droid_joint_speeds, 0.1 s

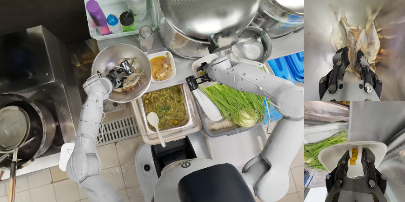R joints -145 58 115 -92 -28 -30 20, 458 -257 27, 14 9 -99, 98 13 15, 36. L joints 25 -60 -30 -64 49 -46 -41, 569 143 43, 28 -46 -84, -95 -26 -17, 22. Camera 344 61 1222, 5 -2 -100, -31 -95 0

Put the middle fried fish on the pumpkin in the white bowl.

[0.00, 0.00, 0.00, 0.00, 0.00, 0.00, 0.00, 0.70, 0.00, -0.05, 0.02, 0.10, 0.08, -0.01, 0.08, 0.83]
